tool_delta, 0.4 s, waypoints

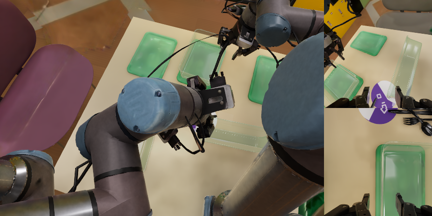R 247 659 532, -17 98 6, -91 -18 37, 47. L 122 513 240, 47 80 37, 17 32 -93, 45. Camera 769, 0 91 42, 100 0 0

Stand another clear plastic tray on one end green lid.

R499501490500499499499 L497498497500500506501
